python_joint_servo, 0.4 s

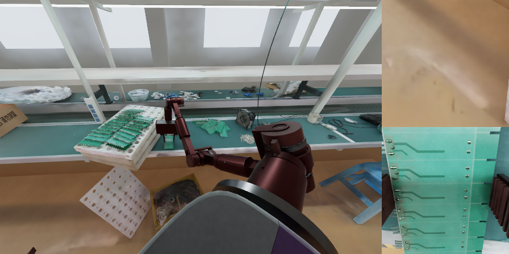R joints 148 -87 -66 -64 -16 117 17, 612 -430 42, 6 5 -100, -65 -75 -8, 59. L joints 75 90 -78 -83 9 47 -16, 627 393 -115, 78 -1 -63, 0 -100 2, 92. Base. Head -46 34. Camera 33 -43 646, 55 -59 -58, -73 -68 0
right.servo_j([2.583, -1.516, -1.156, -1.123, -0.287, 2.040, 0.293])
right.gripper.move(0.059)
left.servo_j([1.317, 1.577, -1.366, -1.440, 0.157, 0.820, -0.286])
left.gripper.move(0.092)
base.move(0.000, 0.000, 0.000)
head.move(-0.797, 0.600)

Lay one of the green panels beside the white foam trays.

right.servo_j([2.548, -1.517, -1.153, -1.107, -0.278, 1.991, 0.297])
right.gripper.move(0.078)
head.move(-0.795, 0.600)
